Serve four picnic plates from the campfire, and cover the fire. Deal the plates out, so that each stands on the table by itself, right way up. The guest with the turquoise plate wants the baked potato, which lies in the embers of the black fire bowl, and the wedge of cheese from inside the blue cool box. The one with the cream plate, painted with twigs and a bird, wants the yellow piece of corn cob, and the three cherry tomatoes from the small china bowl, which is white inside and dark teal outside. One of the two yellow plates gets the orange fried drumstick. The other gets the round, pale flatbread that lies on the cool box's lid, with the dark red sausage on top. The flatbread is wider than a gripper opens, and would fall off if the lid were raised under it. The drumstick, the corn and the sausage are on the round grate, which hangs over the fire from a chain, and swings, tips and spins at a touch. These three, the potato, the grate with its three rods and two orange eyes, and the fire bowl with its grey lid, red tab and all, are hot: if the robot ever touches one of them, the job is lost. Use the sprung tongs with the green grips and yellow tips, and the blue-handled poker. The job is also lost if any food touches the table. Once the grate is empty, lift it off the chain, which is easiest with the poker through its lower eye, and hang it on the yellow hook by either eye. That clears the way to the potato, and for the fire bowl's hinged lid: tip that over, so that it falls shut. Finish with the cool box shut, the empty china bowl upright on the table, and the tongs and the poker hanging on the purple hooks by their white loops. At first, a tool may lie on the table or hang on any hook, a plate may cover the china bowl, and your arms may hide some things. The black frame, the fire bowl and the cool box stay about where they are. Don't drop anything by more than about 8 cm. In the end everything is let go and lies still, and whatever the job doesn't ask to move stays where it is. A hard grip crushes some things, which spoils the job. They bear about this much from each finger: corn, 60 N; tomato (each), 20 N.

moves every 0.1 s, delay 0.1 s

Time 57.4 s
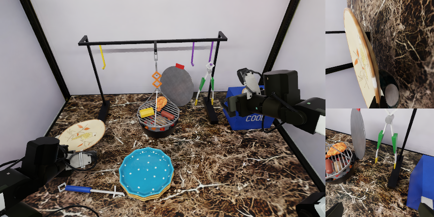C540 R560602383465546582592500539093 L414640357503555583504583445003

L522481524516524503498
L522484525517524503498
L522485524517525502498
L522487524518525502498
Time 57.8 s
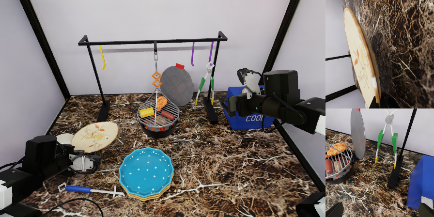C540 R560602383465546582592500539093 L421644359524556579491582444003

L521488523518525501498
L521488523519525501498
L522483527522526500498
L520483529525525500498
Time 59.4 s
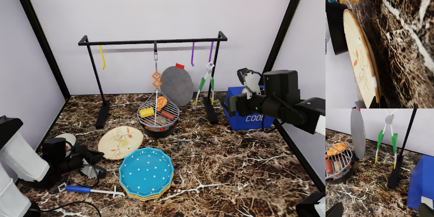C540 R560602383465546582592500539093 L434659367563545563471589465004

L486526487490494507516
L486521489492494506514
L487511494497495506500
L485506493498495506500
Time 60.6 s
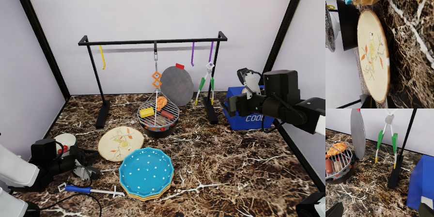C540 R560602383465546582592500539093 L430654364564542564473590467018

L490512495499496506500
L489512496499496507500
L489511497499496507500
L490509499500496506500
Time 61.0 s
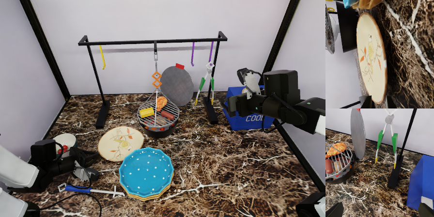C540 R560602383465546582592500539093 L430655362564543563472590466018

L491506501501496505500
L494503502501497504500
L496500503501498502500
L498498503
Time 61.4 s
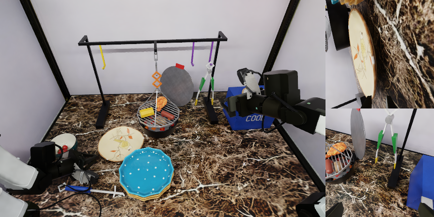C540 R560602383465546582592500539093 L428657362561547564469588465018

L500497503
L501497502
L501497502
L501498501
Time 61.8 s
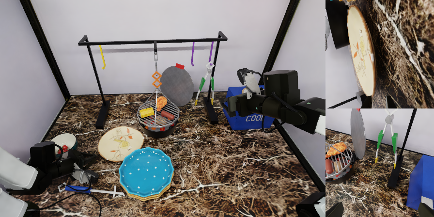C540 R560602383465546582592500539093 L427657362560547565468588465018

L501498501
L501498502
L501498501
L501498502
L501498501
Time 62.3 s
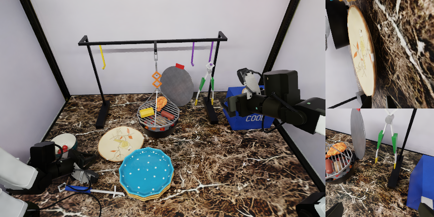C540 R560602383465546582592500539093 L427657362560547565468588465018

L501498501
hold
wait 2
R497502496503496494493 L497501491492497498500
R493504493505493488493 L494502483483494496500
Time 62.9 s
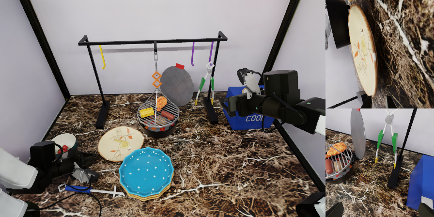C540 R560602383465546582592500539092 L427657362560547565469588465018

R484512482508486480490 L489497483477486493500
R476519473509480474495 L486497485473479490500
R468525462511476470487 L483500485469475487505
R464525459512475468490 L480503485466472487505
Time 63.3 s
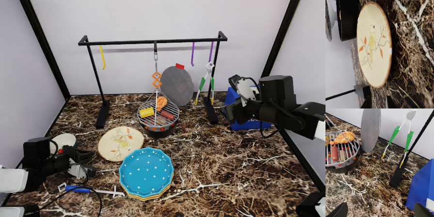C540 R554606377460548578584484552081 L425650361557549566480586454019

R460529455513474467484 L479501486467470486507
R459531454513474467490 L478497487468469487500
R460534453513474467484 L478495487470468486500
R459535453512475467490 L476494487471468487500
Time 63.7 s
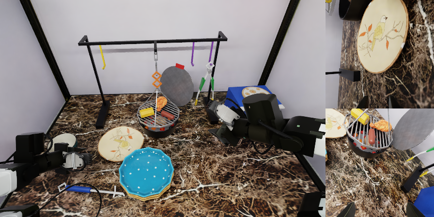C540 R539614361451553569555457572062 L421644359548556567506575434026

R459539453512474466484 L476493488472467487505
R459542453512474465490 L475491488473467487505
R461540453513473465484 L475490488475467487506
R461536453513472465490 L474488488476466487500
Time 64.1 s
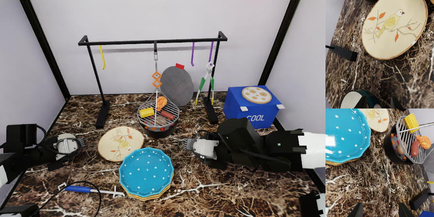C540 R524626344448562558514439578044 L415637358537564567535557426030

R460528456513471467484 L475487488477466487500
R458521458513471469490 L475486488478465487500
R463516465512474474486 L475486488479465488505
R468514469510477477492 L474487488480464488505
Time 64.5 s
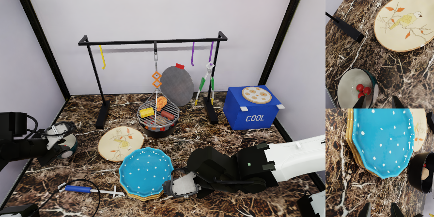C540 R510637328452573549470434569026 L409629356527571565564538433033

R473512482508483485494 L474487489481464489505
R474510492507488492500 L474487489482463489500
R483514503505495495500 L475487490482462489505
R487515509503499497500 L475487490483462490500
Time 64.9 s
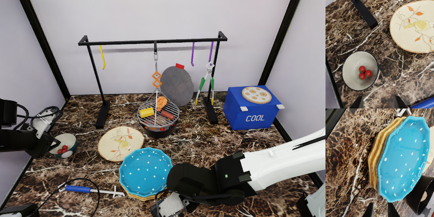C540 R502643322456578545449437559019 L404620354516576563586521453038

R489507508 L475487490485461490505
R490498507 L474488490486461491500
R491492505502500503500 L476489491487463492500
R491491504502500503500 L477488492488465493500
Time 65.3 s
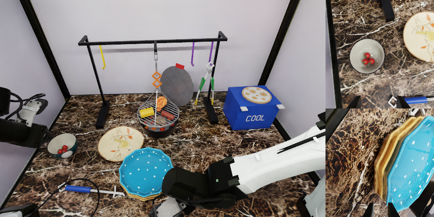C540 R501648322458579545446439557019 L399613352505582557598505483043

R492492504502500502500 L482489497492474496500
R493492504 L486491501495482498500
R494493504 L489497501496489500500
R498497503 L491500501497493502500
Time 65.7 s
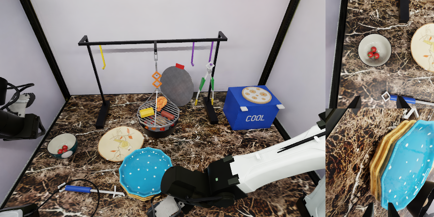C540 R499646322456578545447437557019 L396609352499585552600498506043

R500501502 L492502500497496503500
R501502502 L493503500497497503500
R501501501 L493503501498498503500
L493503502498498504500
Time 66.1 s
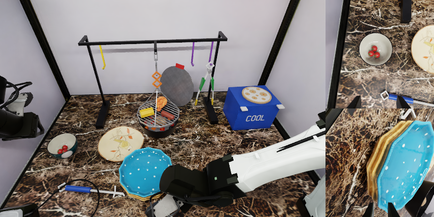C540 R499646323456578546447437556019 L395608352498586551600497509043

L494502502499499503500
L496501501
L498500501
hold
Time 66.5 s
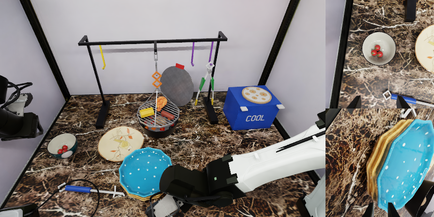C540 R499646323457577546447437556019 L394609352496587550599499511043

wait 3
R499504503
R497509506500499500500
R496512509
R495514509500498500500
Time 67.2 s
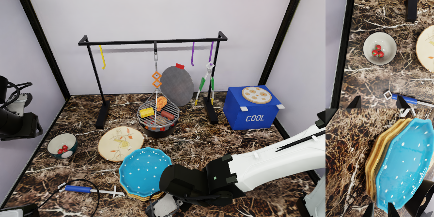C540 R499646324456577547447436556019 L393609352495587550599500511043

R495515506499497500500
R496512502499496500500
R497513500498496500500
R498514500498496500500
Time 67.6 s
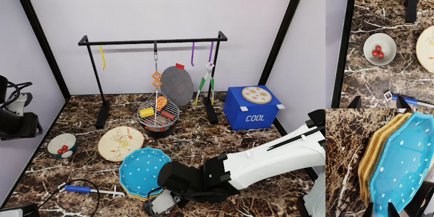C540 R497648327456576547447435555019 L393609352495586550599500511043

R499516501498497499500
R501517501498497499500
R502517499498497498500
R503515497498497498500
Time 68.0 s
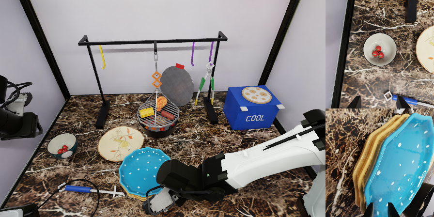C540 R495649329454575547448434554019 L393609352495586550599500511043

R505514496497498498482
R505514495497498498482
R506514496497498498491
R506513496497498498500
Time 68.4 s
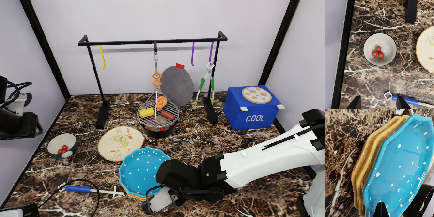C540 R495649329454575547447434554000 L393609352495586550599500511043

R506513496498499498500
R506511497498499498500
R503506498
R502504498
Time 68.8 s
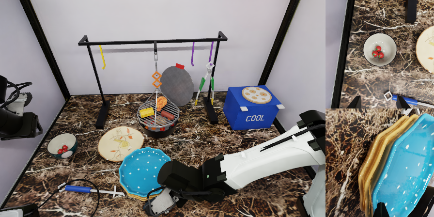C540 R496652328454576545447435554000 L393609352495586550599500511043

R503503498
R503503498
R503503499
R504503499
R504503499
R503503499
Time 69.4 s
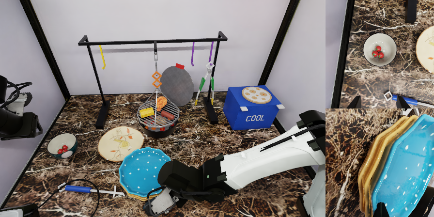C540 R496652328453576545447435554000 L393609352495586550599500511043

R504503499
R504503500
R504502500
R503502500
R503503499
R503503499
R503502499
R503502500
R503502500
R503502500
R503502499
R502501499
R502501499
R502501500
R502501500
R502501500
R502501499
R502497499500500499514
R502492499500500499510
R502487500500500499517
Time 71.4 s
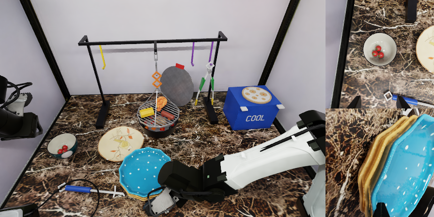C540 R496651329453576545447435554006 L393609352495586550599500511043

R501484500500500499507
R501481499500500499506
R500478498
R501472495
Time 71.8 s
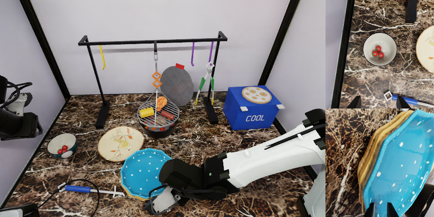C540 R498650329455577546445436554017 L393609352495586550599500511043

R501467492
R501464489500500504500
R498463487500500506500
R486461492501501511500
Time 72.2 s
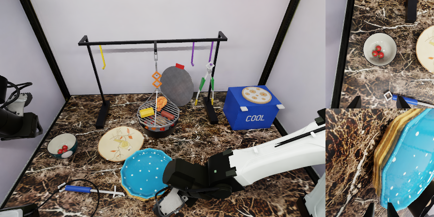C540 R504649326463582544438443555017 L393609352495586550599500511043

R479461498502502514500
R475464502502502515500
R472465503502502516500
R470464503503502517500
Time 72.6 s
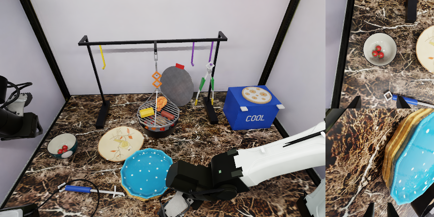C540 R508648324466584542436447555017 L393609352495586550599500511043

R468463504503502518500
R469464504503502517500
R474469504503501515500
R481479504502501512500
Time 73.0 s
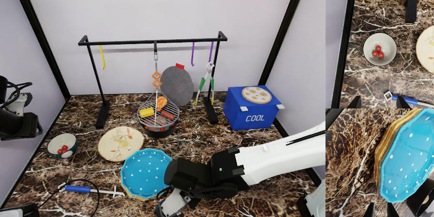C540 R504643324461581543440442555017 L393609352495586550599500511043

R489491503502501507500
R494498502501501503500
R498502501
R500504500
